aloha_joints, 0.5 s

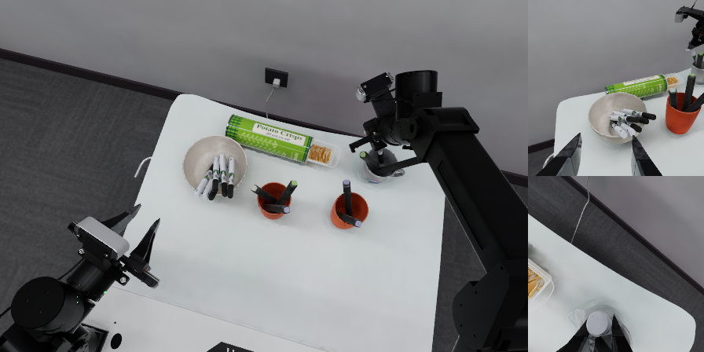R joints 16 129 107 -40 1 -22, 531 -163 134, 43 12 -89, 57 -81 17, 13. L joints -20 2 1 -6 -3 5, 230 224 214, 93 -31 -18, -33 -94 -9, 39. Camera 154 0 780, 32 7 -94, 22 -98 0
[-0.347, 0.029, 0.009, -0.109, -0.060, 0.088, 0.44, 0.275, 2.249, 1.867, -0.689, 0.011, -0.391, 0.15]

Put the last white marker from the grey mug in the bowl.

[-0.347, 0.029, 0.009, -0.109, -0.060, 0.088, 0.45, 0.315, 2.116, 1.972, -0.684, -0.012, -0.340, 0.00]
